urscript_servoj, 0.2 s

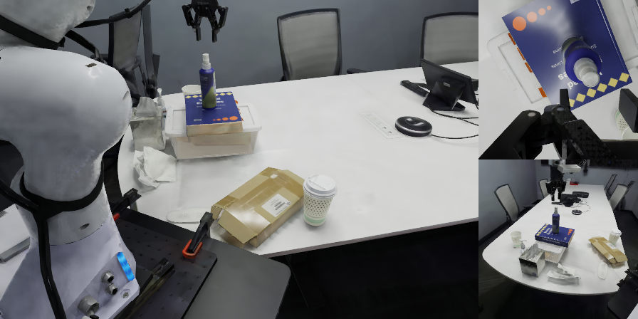R joints 5 34 8 -77 -6 112 8, 710 141 401, -1 0 -100, -9 100 0, 50. Camera -231 -366 674, 76 32 -57, 39 -92 0
servoj([0.0918, 0.6008, 0.1428, -1.3493, -0.1042, 1.9569, 0.1424])
rq_move(112)

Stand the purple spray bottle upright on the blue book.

halt
